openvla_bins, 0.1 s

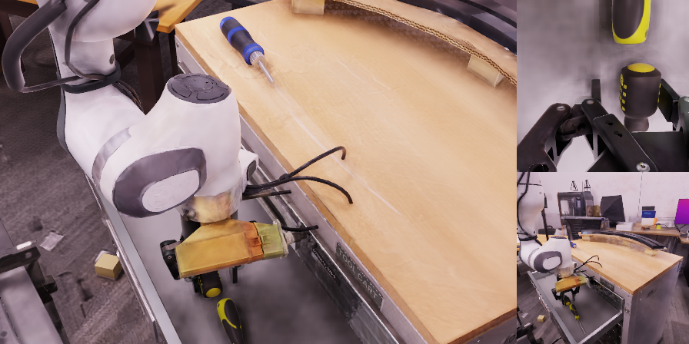R -65 159 904, 0 74 68, -95 21 -22, 54. Camera 539, 0 -73 -68

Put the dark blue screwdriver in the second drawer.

126 128 127 128 128 128 154
